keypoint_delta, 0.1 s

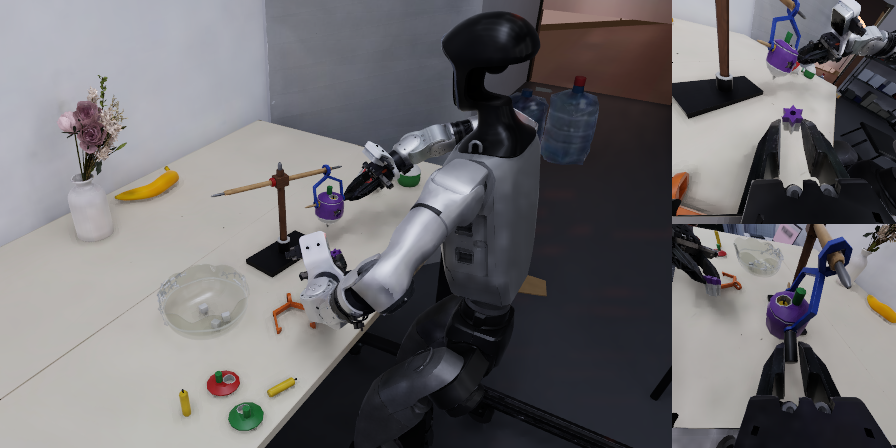R 34 611 1110, -80 46 -39, -54 -25 80, 14. L -2 640 915, 13 20 97, 93 -36 -5, 21. Camera 718, 0 52 85, 100 0 0

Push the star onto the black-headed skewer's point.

R500500500493497511507503489 L487500511484478504513478503
